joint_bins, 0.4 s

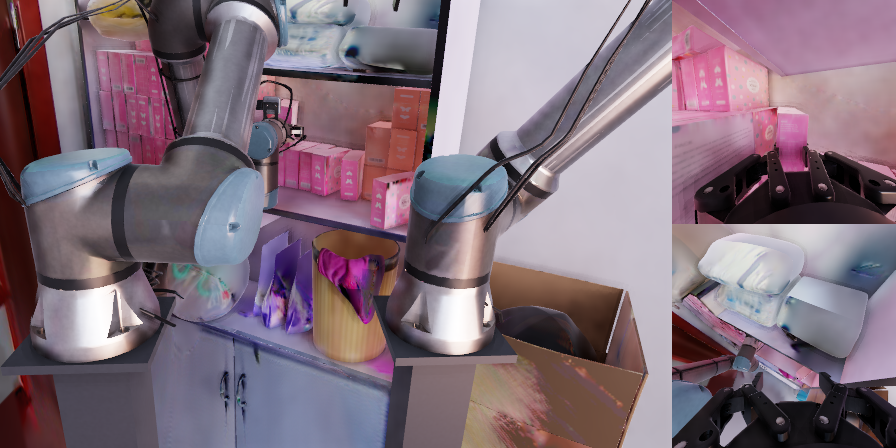R joints -43 -53 -109 -85 68 -136, 377 -163 450, 52 1 -85, -2 -100 -3, 88. L joints -97 -144 -101 61 86 -180, 762 -11 163, 98 -18 -6, -18 -98 1, 36. Camera -564 -3 373, 93 -12 -35, -11 -99 5

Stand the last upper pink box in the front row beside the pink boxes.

128 128 128 128 128 128 255 128 129 127 128 128 128 0
